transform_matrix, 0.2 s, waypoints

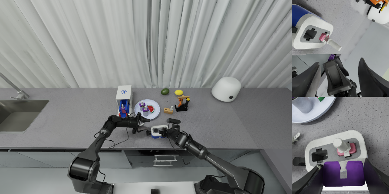R 279 -95 121, 59 19 -78, -6 -96 -28, 49. L 314 33 165, 14 -90 -42, 49 -30 81, 49. Camera -64 31 822, 69 0 -73, -2 -100 -2
right matrix: 0.804 -0.063 0.592 0.279 -0.213 -0.959 0.187 -0.095 0.556 -0.276 -0.784 0.121; gripper: 0.049
left matrix: 0.859 0.494 0.136 0.314 0.317 -0.304 -0.898 0.033 -0.402 0.815 -0.418 0.165; gripper: 0.049

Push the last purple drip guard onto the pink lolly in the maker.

right matrix: 0.711 0.054 0.701 0.279 0.020 -0.998 0.058 -0.094 0.703 -0.027 -0.711 0.088; gripper: 0.007
left matrix: 0.976 0.168 0.141 0.312 0.202 -0.443 -0.873 0.038 -0.084 0.881 -0.466 0.148; gripper: 0.050
